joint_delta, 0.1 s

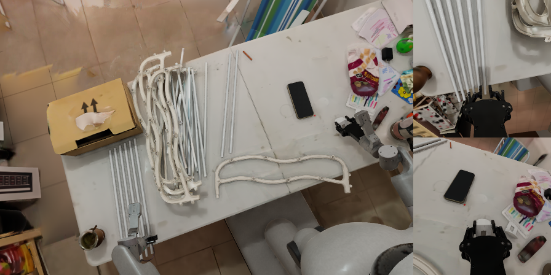R joints -35 24 17 -111 15 32 7, 354 -407 58, 74 -9 -67, 3 -98 18, 43. L joints -3 66 10 -75 0 60 -65, 312 555 65, 0 0 -100, -29 -96 0, 19. Camera 366 258 1231, 17 -9 -98, -46 -89 0

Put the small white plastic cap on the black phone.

R630485416527477568452483 L500500500500500500500499
